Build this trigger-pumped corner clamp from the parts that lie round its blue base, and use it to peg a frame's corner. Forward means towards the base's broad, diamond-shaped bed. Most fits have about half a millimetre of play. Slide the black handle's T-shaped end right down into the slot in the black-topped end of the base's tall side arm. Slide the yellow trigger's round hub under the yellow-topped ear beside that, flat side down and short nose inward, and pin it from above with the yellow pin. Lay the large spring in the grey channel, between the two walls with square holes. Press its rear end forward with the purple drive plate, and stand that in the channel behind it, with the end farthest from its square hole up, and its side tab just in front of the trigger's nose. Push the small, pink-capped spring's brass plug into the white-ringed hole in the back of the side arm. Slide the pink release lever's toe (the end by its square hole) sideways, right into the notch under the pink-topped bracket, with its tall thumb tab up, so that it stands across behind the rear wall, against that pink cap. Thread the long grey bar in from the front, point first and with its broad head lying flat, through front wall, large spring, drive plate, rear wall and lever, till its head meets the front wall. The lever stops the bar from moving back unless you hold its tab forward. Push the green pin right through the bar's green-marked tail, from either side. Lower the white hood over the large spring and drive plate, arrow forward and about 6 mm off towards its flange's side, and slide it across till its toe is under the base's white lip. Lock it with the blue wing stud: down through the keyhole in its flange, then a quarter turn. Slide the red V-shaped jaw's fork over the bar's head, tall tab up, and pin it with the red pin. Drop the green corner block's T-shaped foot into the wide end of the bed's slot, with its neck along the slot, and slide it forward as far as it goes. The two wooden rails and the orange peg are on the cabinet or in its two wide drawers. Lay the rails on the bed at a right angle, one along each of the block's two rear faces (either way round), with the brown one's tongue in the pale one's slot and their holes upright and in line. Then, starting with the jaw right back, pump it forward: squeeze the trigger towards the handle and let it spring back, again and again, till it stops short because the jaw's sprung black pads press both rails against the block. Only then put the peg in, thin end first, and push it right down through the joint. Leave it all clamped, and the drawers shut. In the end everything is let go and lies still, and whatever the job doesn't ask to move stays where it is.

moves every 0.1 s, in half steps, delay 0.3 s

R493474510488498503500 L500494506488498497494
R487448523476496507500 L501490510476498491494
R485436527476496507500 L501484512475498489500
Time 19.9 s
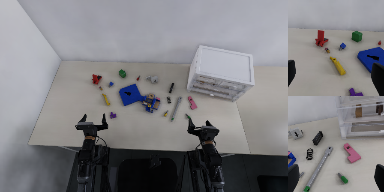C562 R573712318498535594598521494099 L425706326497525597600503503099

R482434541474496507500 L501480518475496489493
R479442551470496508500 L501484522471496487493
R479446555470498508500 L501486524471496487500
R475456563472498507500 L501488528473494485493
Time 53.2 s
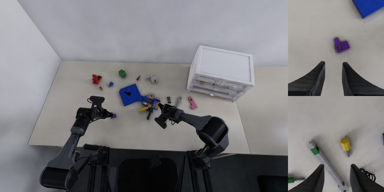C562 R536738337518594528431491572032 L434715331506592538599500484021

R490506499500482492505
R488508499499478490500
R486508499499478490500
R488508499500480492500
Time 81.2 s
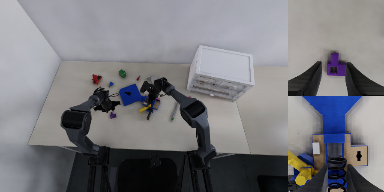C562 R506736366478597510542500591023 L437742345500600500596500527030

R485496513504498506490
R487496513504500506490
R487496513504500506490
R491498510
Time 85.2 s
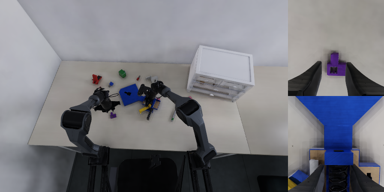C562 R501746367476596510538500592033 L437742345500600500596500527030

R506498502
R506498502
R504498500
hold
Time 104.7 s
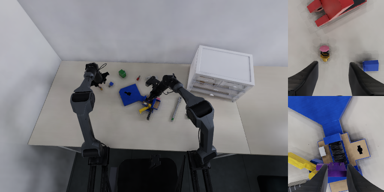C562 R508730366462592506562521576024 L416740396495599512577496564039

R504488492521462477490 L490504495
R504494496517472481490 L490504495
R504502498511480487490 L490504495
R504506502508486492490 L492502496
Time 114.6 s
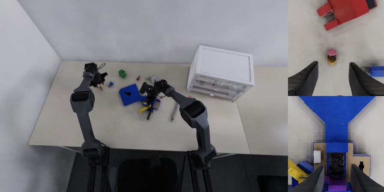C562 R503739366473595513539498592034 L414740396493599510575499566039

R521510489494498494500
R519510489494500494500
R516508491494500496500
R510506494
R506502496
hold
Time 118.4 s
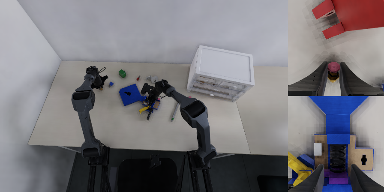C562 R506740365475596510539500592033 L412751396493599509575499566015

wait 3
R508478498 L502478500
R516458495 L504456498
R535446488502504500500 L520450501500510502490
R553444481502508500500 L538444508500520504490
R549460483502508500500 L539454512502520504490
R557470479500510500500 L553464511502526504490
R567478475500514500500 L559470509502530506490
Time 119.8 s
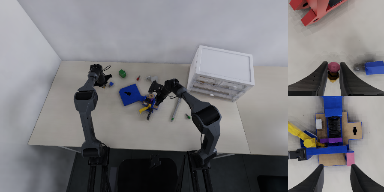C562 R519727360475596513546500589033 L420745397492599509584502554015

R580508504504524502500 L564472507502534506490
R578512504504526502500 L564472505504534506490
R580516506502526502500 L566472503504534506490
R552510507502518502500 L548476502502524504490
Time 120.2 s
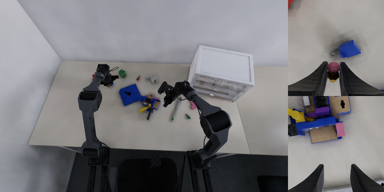C562 R534726357477596516556499583033 L431744397491599511593504537015

R552510501502518500500 L548476500502524504490
R562512497504522500500 L552474499502526504490
R576516494504528502500 L560472499502530506490
R554512499504520502500 L548474500504524504490
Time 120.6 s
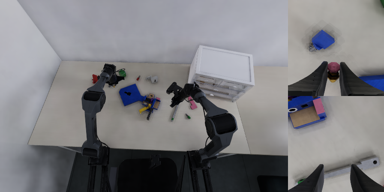C562 R546728357480596519566500575033 L440743398490599513597507522015

R552512493502520502500 L550474497504524504490
R560514489502522500500 L554476495504526504490
R575518482502528500500 L560474493502530504490
R554512489504520500500 L548476494502524504490
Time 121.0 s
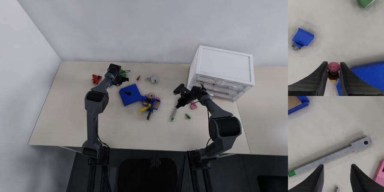C562 R556730355482596521574499567033 L447742397490599514599509509015

R554518497502520500508 L552474493502526504490
R560524501502524500508 L560472491504530504490
R566528501500526500500 L562472491504532506490
R565538515498524500525 L568472489504534506490
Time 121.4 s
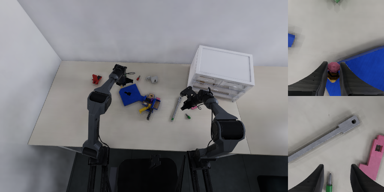C562 R566732351485596523582500557033 L454741396490598516599511496015

R563548527496522500525 L565472485504532506490
R564554537496520500512 L565470485504532504490
R544534534500514500500 L573468480504538506490
R523516527502508500500 L583468476504542506490
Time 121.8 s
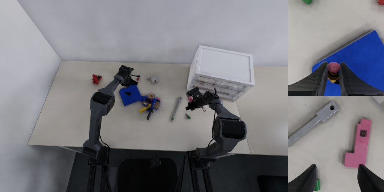C562 R575735351488596524589499546053 L462740394490598518597514480015

R507506518 L565470481504534506490
R503504516 L567468479506534506490
R503504514 L571468474506536506490
R503504512 L557468481506530504490
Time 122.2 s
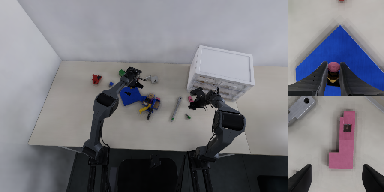C562 R583742354490597522592501539065 L475739390490597520590517459015

R503502510 L565468475504534504490
R502502506 L573468470506538506490
R500500504 L559470475506532504490
L564468469506534504490
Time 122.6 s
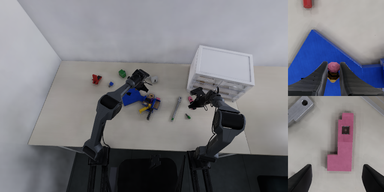C562 R583742355490597523592501538065 L484737386491597523580521444015

L568468464506536506490
L557470471506530504490
L562468465506534504490
L568468459506536506490
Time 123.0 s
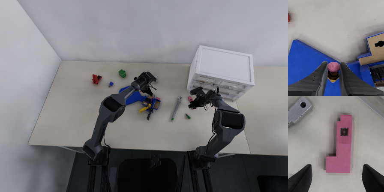C562 R583742355490597523593501538065 L493736382493596526568524430015

L556468467506530504490
L560468461506534504490
L562468455506536506490
L552468463506530504490
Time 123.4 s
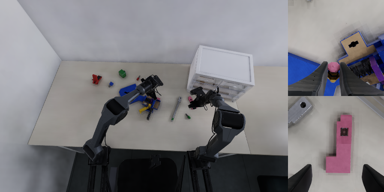C562 R583742355490597524593501538065 L503734376494596528552527419015

L558468455506534504490
L562466451506536506490
L550468459506530504490
L554470451506534506490
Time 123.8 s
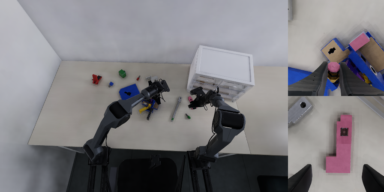C562 R583742355490597524593501538065 L511733369496595531536530412015

L555474443506538508490
L540474458506530506490
L534484460504532508490
L528494463505534512490
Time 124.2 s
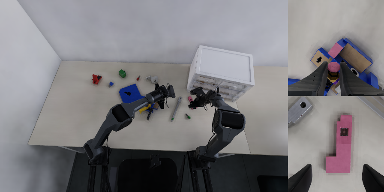C562 R583742355490597524593501538065 L519731362499594533518533407015

L516512469503536520490
L507532472501538526490
L491550478498534530490
L481554487496530530490
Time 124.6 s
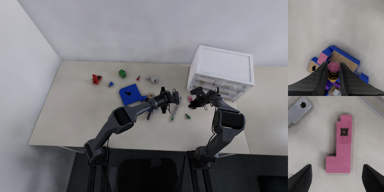C562 R583742355490597524593501538065 L525731356500594535499535406015

L478548491495524528490
L486528495497516518490
L484520495497510512490
L484516497499508510490
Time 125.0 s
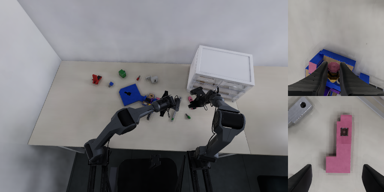C562 R583742355490597524593501538065 L524738354494594535476533408015

L484516499498506508490
L486514499498506508490
L488514499498506506490
L488514503498506504490
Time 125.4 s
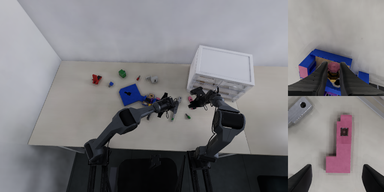C562 R583742355490597524593501538065 L522742354489593534469529410015

L488514505498506504490
L490512505500504504490
L494506502
L496502500
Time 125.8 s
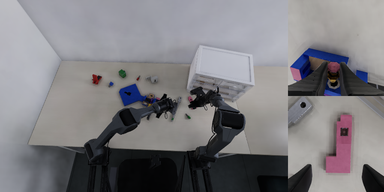C562 R583742355490597524593501538065 L520745353487593533465527410015

hold
hold
hold
hold
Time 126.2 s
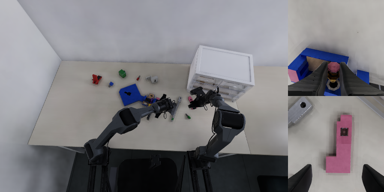C562 R583742355490597524593501538065 L518746354486593533463526411015

L494498502
L490496503
L492496502
L494494504
L496494502
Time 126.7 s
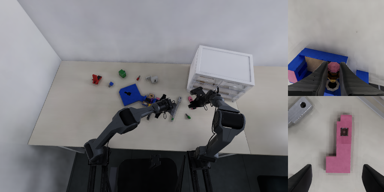C562 R583742355490597524593501538065 L518747354486593533463526411015

L496494502
L496494502
L496494502
L498494502
L500494502
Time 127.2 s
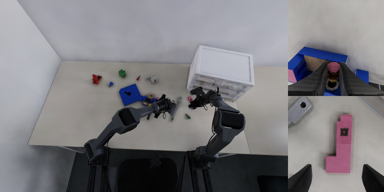C562 R583742355490597524593501538065 L517747354486593533463526411015

L500496500
L502496500
L502496500
hold
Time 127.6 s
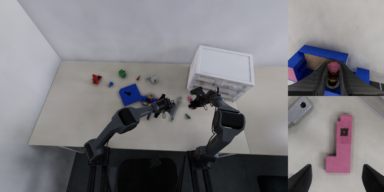C562 R583742355490597524593501538065 L517747354486593533463526411015

hold
L500500500
L498500500498502500490
L496500500
L494500502
L492502500
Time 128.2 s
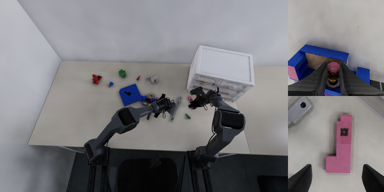C562 R583742355490597524593501538065 L517746354486593534463527411015

L492504500
L490504503
L488502505
L486502505
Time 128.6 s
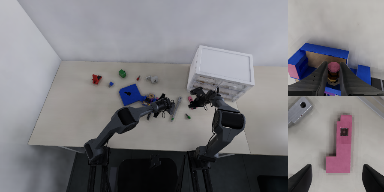C562 R583742355490597524593501538065 L516746355486593533462526411015

L486502507
L488502505
L490502505
L492502504
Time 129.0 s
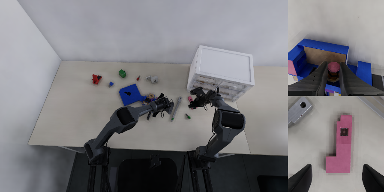C562 R583742355490597524593501538065 L514746355486593533462526411015

L492502504
L492502504
L492502504
L492502504
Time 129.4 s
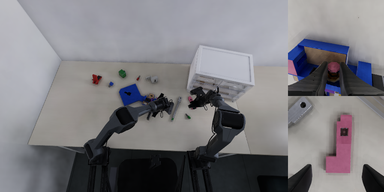C562 R583742355490597524593501538065 L514746355487593533462526411015

L492502504
L494502504
L494502504
L494502504
L494502504
L494502504
L494500502
L494500502
L498500502500500502514
L500500500500500500500
L502500498500500500505
L504502492
L504502492
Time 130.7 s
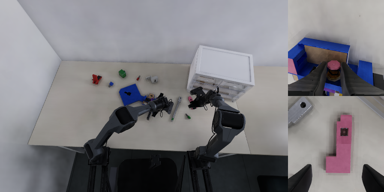C562 R583742355490597524593501538065 L514746356488594533463526411022

L504502492
L504502492
L504502492
L504502492
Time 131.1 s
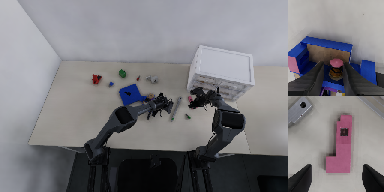C562 R583742355490597524593501538065 L514746357488594533463527411024

L504502492
L504502492
L504502494
L504502496
L504500498
L506500498
L504502498
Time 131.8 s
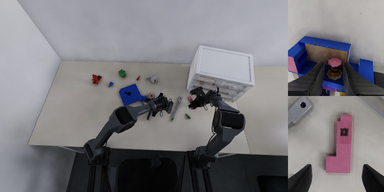C562 R583742355490597524593501538065 L514746356487594533463526411024

hold
R498516506
R497528510
R499530514
R497528514
R499524512
R499520512
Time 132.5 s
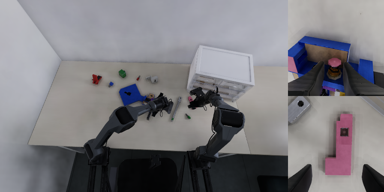C562 R583745356490597523593501537065 L514746356487594533463526411024

R498514508
R498512508
R498514508
R498516508
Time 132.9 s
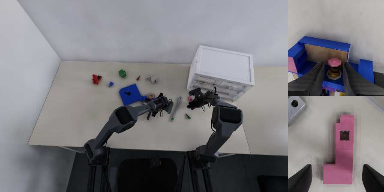C562 R583749357490597523593501537065 L514746356487594533463526411024

R498516508
R498510506
R500504506
R500502504
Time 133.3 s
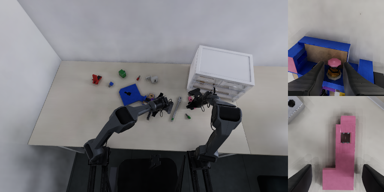C562 R583751358490597523593501537065 L514746356487594533463526411024

hold
R500500504
hold
R500500502502500500465
R500500502502500500465
R500500502500500500479
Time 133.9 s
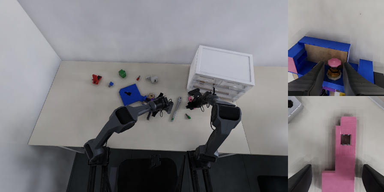C562 R582752358490597523593501537065 L514746356487594533463526411024

R500500498500500500489
R500500498500502500489
R500500500500500500489
hold
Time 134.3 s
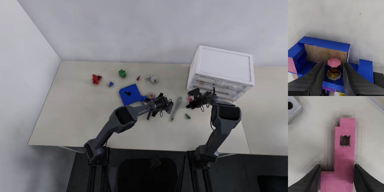C562 R582752359490597524593501537041 L514746356487594533463526411024

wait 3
L502478492
L503458484
L509452476497496490500
L515448471495492480500
L518456469492484468500
L522466467490480460500
L525470471490476456500
L525468475490474454500
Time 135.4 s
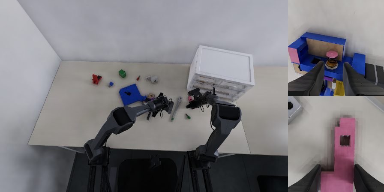C562 R582752359490597524593501537041 L514741353489594531466526410024

L523464479490472454500
L521462481492472454500
L519460485492470454500
L519458487492470456500
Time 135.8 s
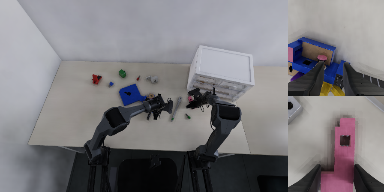C562 R582752359490597524593501537041 L516738347505597525483526405024

L517454489492468456500
L516452491492468456500
L512450495492466456500
L510450497494466456500
